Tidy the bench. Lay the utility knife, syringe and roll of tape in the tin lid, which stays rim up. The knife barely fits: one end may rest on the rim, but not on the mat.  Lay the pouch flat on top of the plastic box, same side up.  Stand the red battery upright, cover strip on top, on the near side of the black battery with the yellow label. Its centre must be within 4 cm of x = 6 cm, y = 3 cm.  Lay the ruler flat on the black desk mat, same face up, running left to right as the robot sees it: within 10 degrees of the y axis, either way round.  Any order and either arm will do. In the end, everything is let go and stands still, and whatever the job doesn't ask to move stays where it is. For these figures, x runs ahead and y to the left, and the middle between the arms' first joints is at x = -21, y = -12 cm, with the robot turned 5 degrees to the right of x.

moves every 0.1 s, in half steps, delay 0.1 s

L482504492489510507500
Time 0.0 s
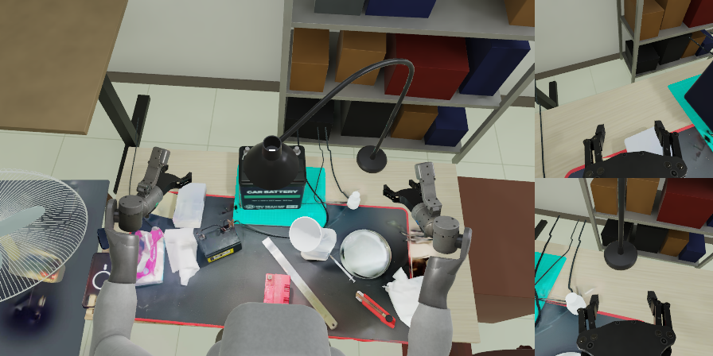C564 R602776380484558580598499520073e597762253 L438778391528558577595498467072e413758264

L463508484481520513500
L442504485477522518500
L442510483475522519500
L440508483477522520500
L442508483477522520500
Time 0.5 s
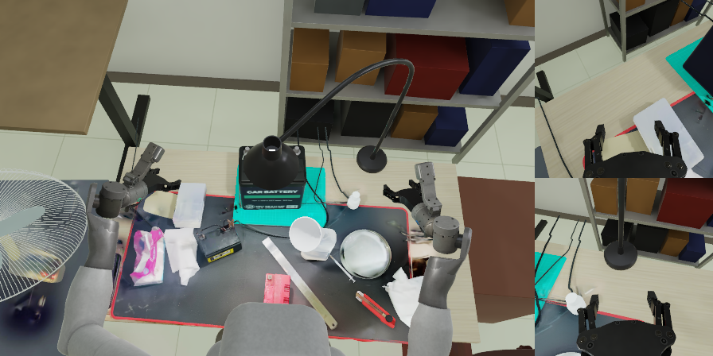C564 R602776380484558580598499520073e597762253 L429781386533574559587501450072e401744270

L442506483477522520500
L444504484477522518500
L443506481475522517500
L445508480475522519500
L447506481477522518500
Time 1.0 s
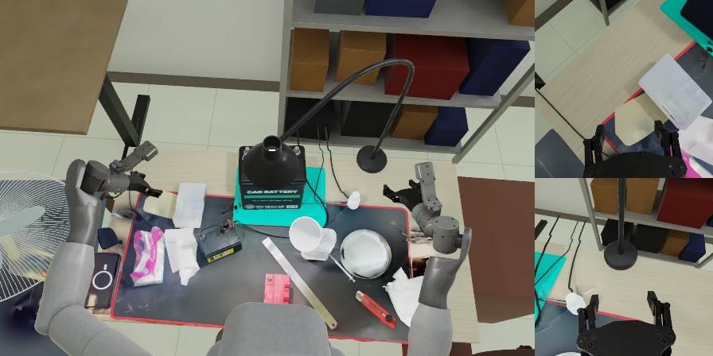C564 R602776380484558580598499520073e597762253 L416784380530589534574501432072e396728279

L454506481478522516500e509448543
L460508481482524515500e508448534
L460506481486528517500
L466506481494532513500
L470506484501536511500
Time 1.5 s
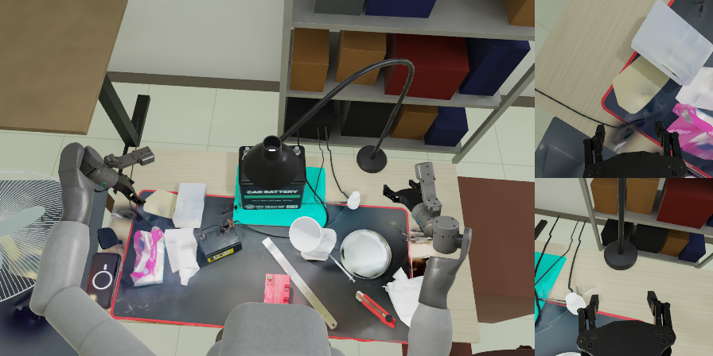C564 R602776380484558580598499520073e597762253 L406786375523597513555498417072e397716287

L471508480501536509500
L471508478501534509500
L471508478501534509500
L473508479501536509500
L475508479501538509500
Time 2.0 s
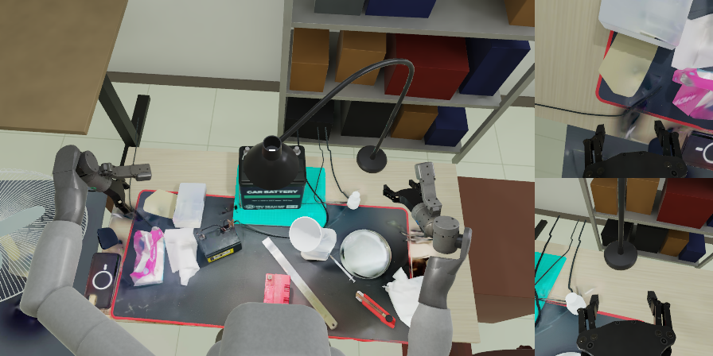C564 R602776380484558580598499520073e597762253 L399789370518598507525503403072e396712286

L476510477503536509500
L476510477504536508500
L476510477502536507500
L476512475501536509500e491482489
L478512476501536509500e490480486
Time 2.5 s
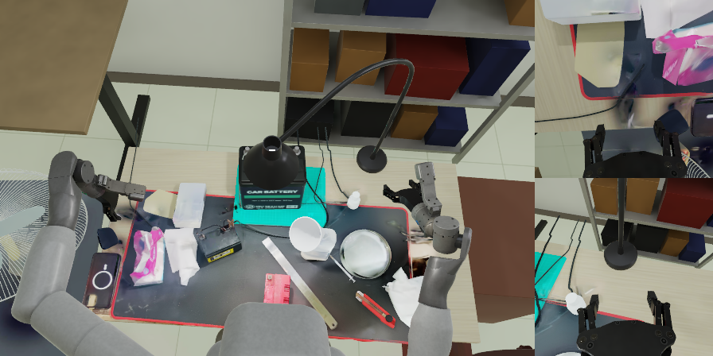C564 R602776380484558580598499520073e597762253 L394791365513599505490506401072e393710283

L476510475501536509500
L478510478504536508500
L478510476504536508500
L479510474501536509500
L479512474501536509500
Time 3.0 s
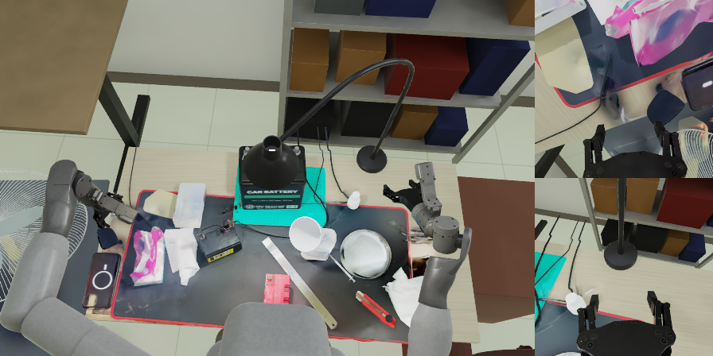C564 R602776380484558580598499520073e597762253 L388794359507600504457506410072e390708279

L480512477502536507500
L479514474502536507500e491486482
L481514475502536507500e491486482
L486504485501522504500
L489504488501518504500
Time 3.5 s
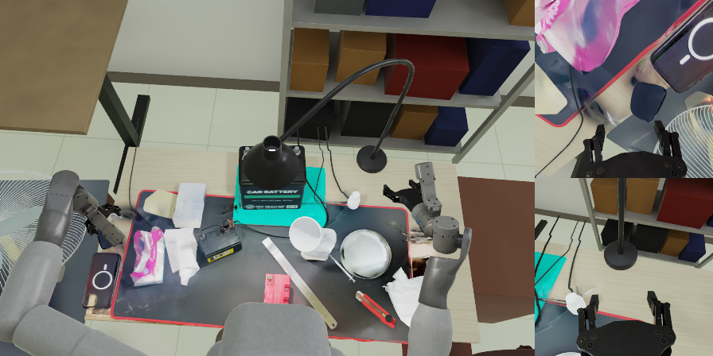C564 R602776380484558580598499520073e597762253 L383797354501600504431504428072e388706274

L487506487503522505500
L489506484501522504500
L493504489499512502500
L494504492499510502500
L491506489501514503500
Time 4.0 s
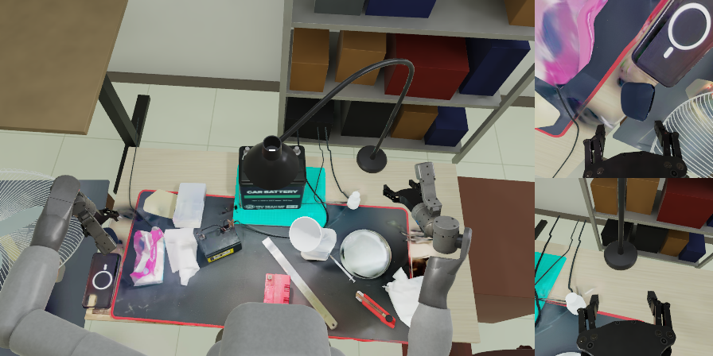C564 R602776380484558580598499520073e597762253 L381798351498600505420502440072e387705272

L490506486501518503500
L492506487501518503500
L495504490499512502500
L498502493
hold
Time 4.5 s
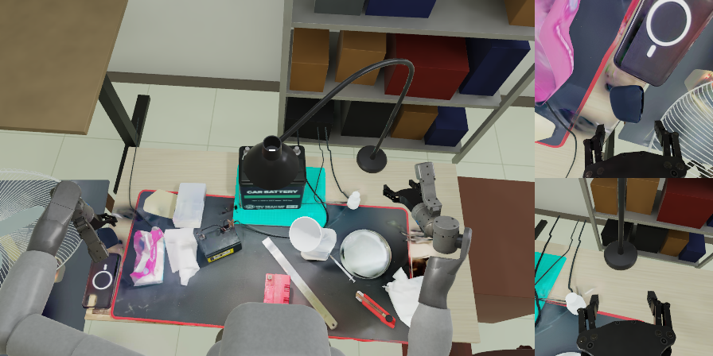C564 R602776380484558580598499520073e597762253 L379799349497600506413500451072e386705270

hold
hold
L506518487495500496500
L514536475487502494500
L513544479489502494500
L508542490
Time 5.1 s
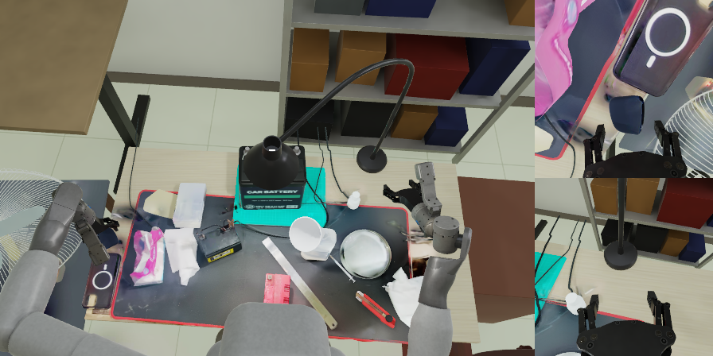C564 R602776380484558580598499520073e597762253 L380803346500600501413500451072e387706271

L500532494
L501526498
L500514500500500500460
L500506500500500500460
L500502500499500502460
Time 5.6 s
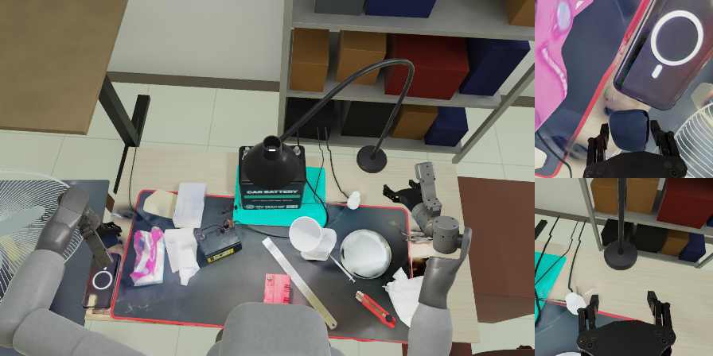C564 R602776380484558580598499520073e597762253 L381809345500600500412501452054e387708273

L500500500500498500460
L502500501500500500460
L502500501500500500460
L501480503
L503460505
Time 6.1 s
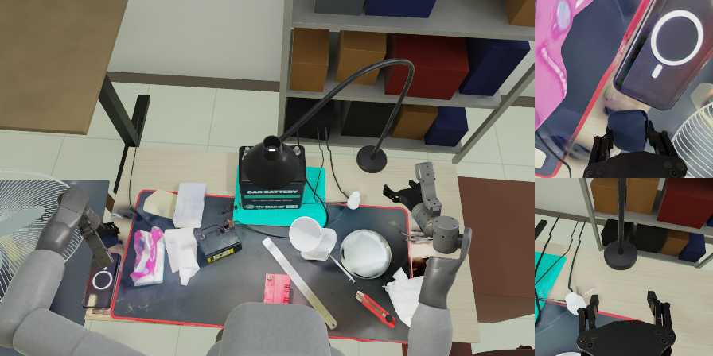C564 R602776380484558580598499520073e597762253 L381809345500600500413500451046e387708272

L503446509
L503444509
L502464507
L502486507
hold
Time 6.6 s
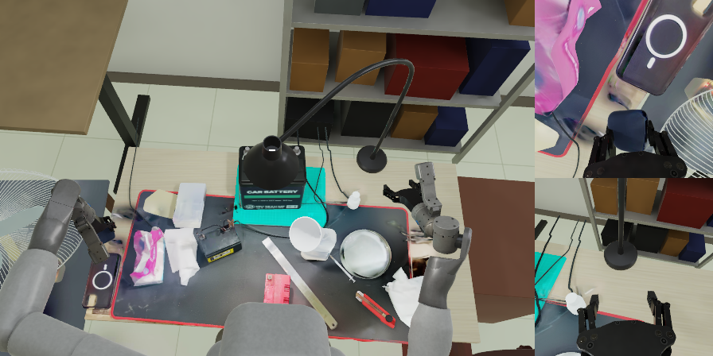C564 R602776380484558580598499520073e597762253 L381799346500600500413500451046e387705271

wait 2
L512488527502504501490
L523476552504508501490
L522480543504506501490
L520480542504506501490
L524478550506508502490
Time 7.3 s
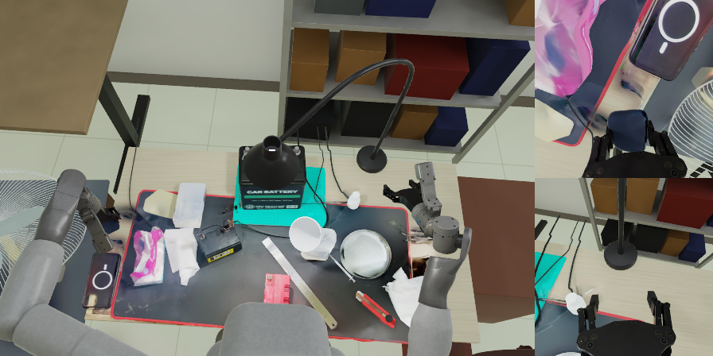C564 R602776380484558580598499520073e597762253 L385796353499600502411500455046e389705276

L536472564508512502490
L522482541504508501490
L535486535502508501490
L548486534501512503490
L566484543502516501490
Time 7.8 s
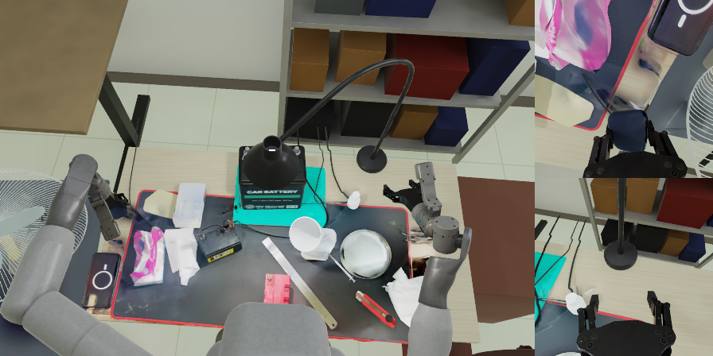C564 R602776380484558580598499520073e597762253 L392791364498600505407500462046e393705283

L542490526502510501490
L543496516500510500490
L558500510498512499490
L580498513496516499490
L550500508498510499490e517488520
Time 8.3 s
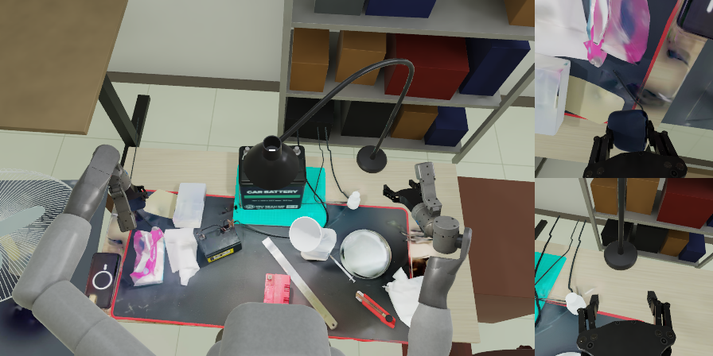C564 R602776380484558580598499520073e597762253 L406790369498600505404500473046e397704289

L548500507498510499490
L557500506497512501490
L577502508498516499490
L549502505498510499490
L547502505498510499490
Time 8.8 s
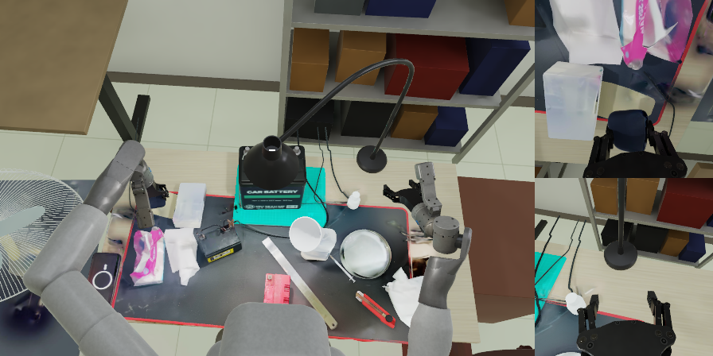C564 R602776380484558580598499520073e597762253 L421790371500600503401500483046e402703294

L559502505497512501490
L578502506498516499490
L551502506498510499490
L541504505498510499490e523488520
L541508505497510501490e525488521
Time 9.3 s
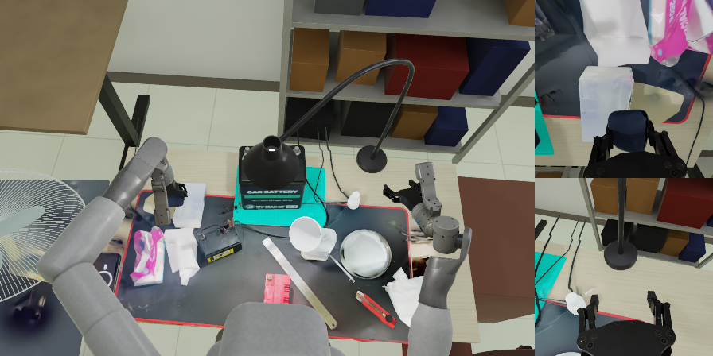C564 R602776380484558580598499520073e597762253 L434790372500600501400500492046e407703299

L541506505499510502490
L533506502500508500490
L523504501
L515512501
L508516501
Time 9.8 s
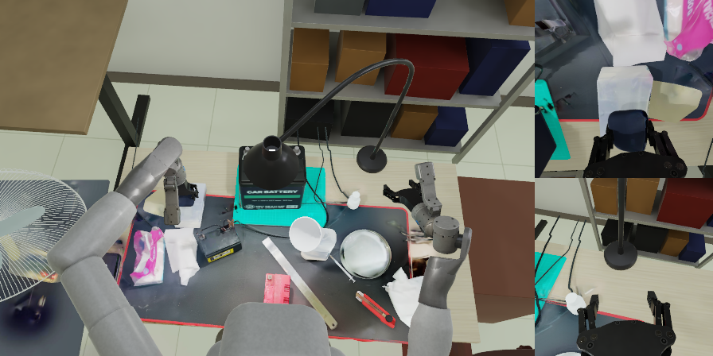C564 R602776380484558580598499520073e597762253 L442792373500600501400500499046e411702302

L504518499
L504516501
L504516501e510496508
L504516501e510494508
L497512501
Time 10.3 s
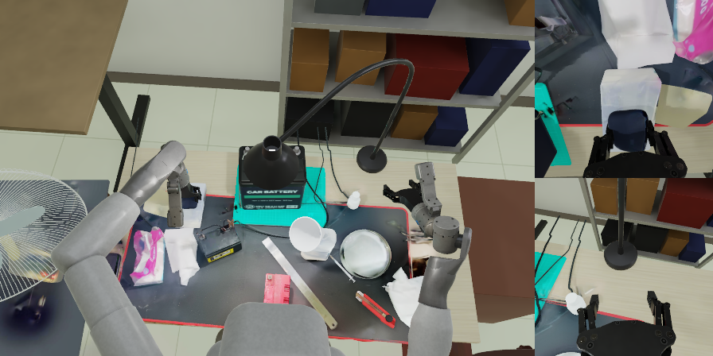C564 R602776380484558580598499520073e597762253 L444796373501600500400501499046e412703303

L497506501499500502527
L500504500500500500527
L500502500500500500523
L501502498500500500506
hold
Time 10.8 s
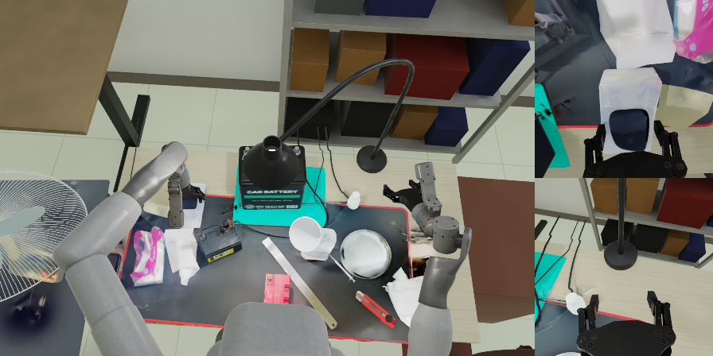C564 R602776380484558580598499520073e597762253 L443797373500600501400500499070e413702304

hold
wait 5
L498468499498508499500
L496436499498514499500
L480436483502508501500
L464456463
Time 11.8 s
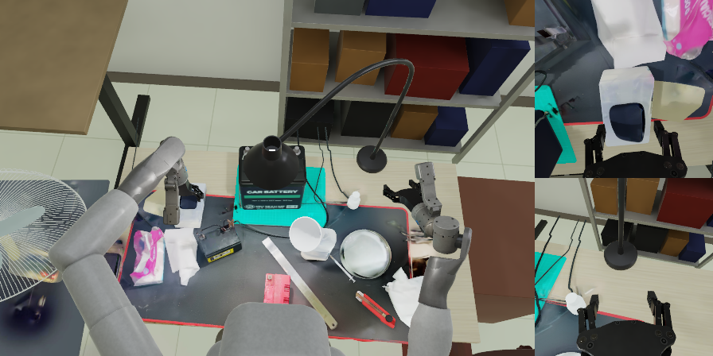C564 R602776380484558580598499520073e597762253 L443790372500600499400500504071e411700302

L453468449
L476478471
L477486467
L470490450500498500500
L458490440500494500500
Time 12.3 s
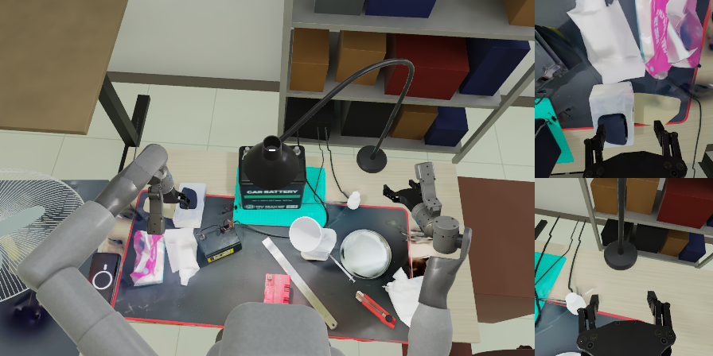C564 R602776380484558580598499520073e597762253 L434784362500600500400500505071e401695293

L475492460
L487492456e474484462
L495492439e470484450
L492492428
L495494452
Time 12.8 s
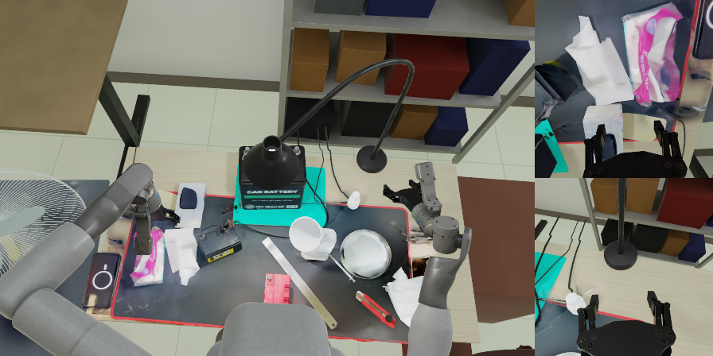C564 R602776380484558580598499520073e597762253 L429782347499600500400499502071e392693281

L507496452
L515496440
L519498428
L514498452
L521498454
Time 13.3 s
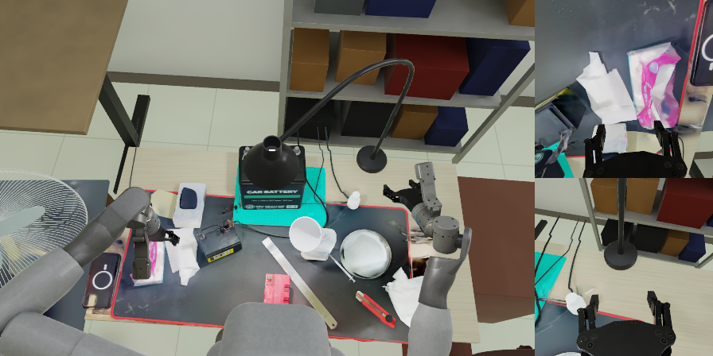C564 R602776380484558580598499520073e597762253 L430782333499600500400499502071e386695269

L530498447501502498500e490500472
L538498435e489502469
L524498457
L534498467
L550500464500502500500
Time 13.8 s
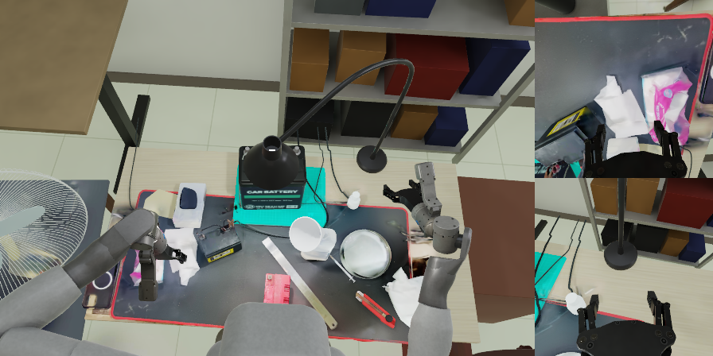C564 R602776380484558580598499520073e597762253 L437782321500600500400500503071e384696264

L563500455
L542500469
L545502479
L560502484
L574502480499506502500
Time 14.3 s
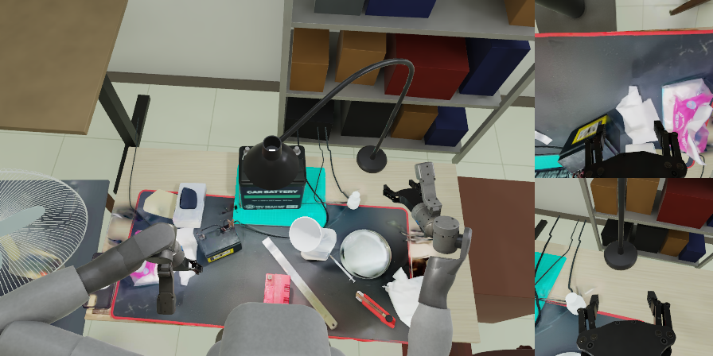C564 R602776380484558580598499520073e597762253 L450782313500600500400500503071e386694268

L549500486
L550500489
L564502491
L576502487
L550502489
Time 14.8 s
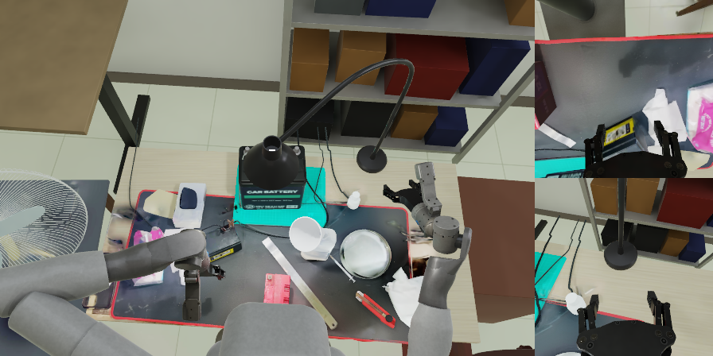C564 R602776380484558580598499520073e597762253 L465782310500600500400500504071e394688283

L549500491e545466544
L564500489e562458554
L570500491
L548500495
L551502493501504498500
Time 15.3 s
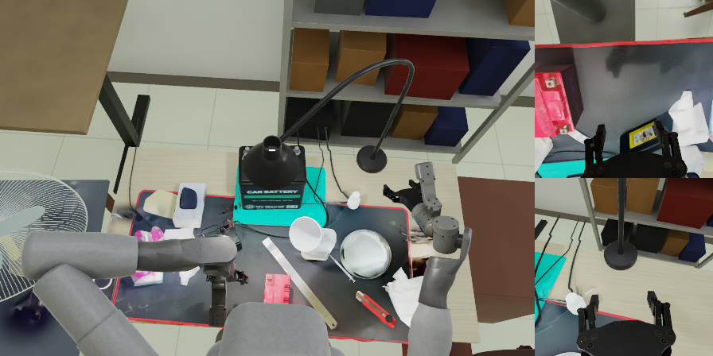C564 R602776380484558580598499520073e597762253 L480782307499600500400499505071e408682296

L564502491e569474541
L575502489e586470545
L547500498
L550500495
L560500490
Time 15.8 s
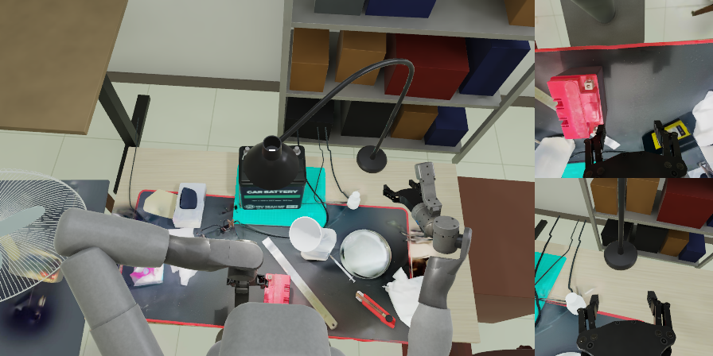C564 R602776380484558580598499520073e597762253 L494783305500600500400500506071e422678304

L560500490
L548500495e558486515
L533500496e546480509
L525500502502502501500
L523500499
